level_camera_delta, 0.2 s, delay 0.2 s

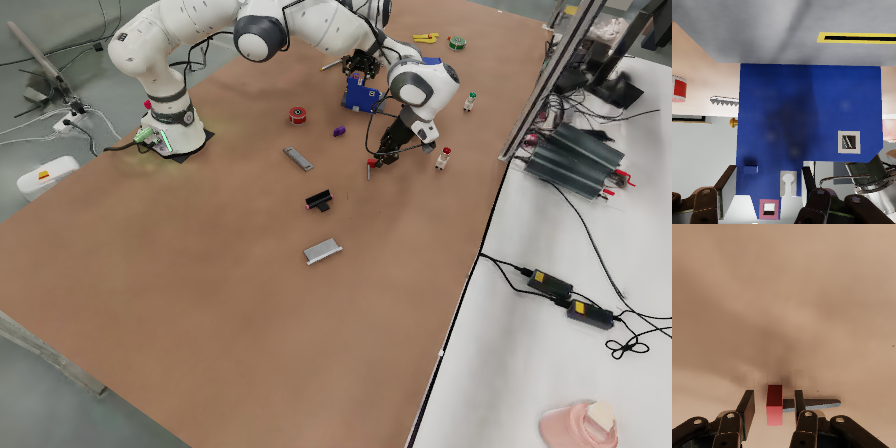R 193 833 888, -40 92 -1, 1 -1 -100, 38. L 120 746 1200, -23 23 -95, 97 2 -23, 55. Camera 863, 5 80 60, 100 -6 0

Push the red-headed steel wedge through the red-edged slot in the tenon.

R490507501501501500499 L500500500500500500459
